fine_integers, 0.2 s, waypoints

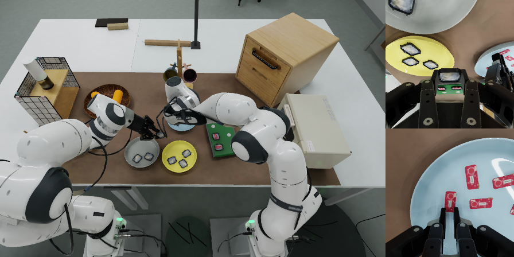R 525 54 18, 0 0 -100, 78 -62 0, 13. L 392 152 117, 1 -65 -76, 100 2 0, 37. Camera -156 -12 1037, 53 -2 -85, -1 -100 2
52525,5426,1757,28248,13678,52,1316,39227,15155,11737,17917,18334,-6579,3680

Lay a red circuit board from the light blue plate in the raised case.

51525,5432,6757,27180,15728,-54,0,39237,15249,11663,17916,18327,-6555,3
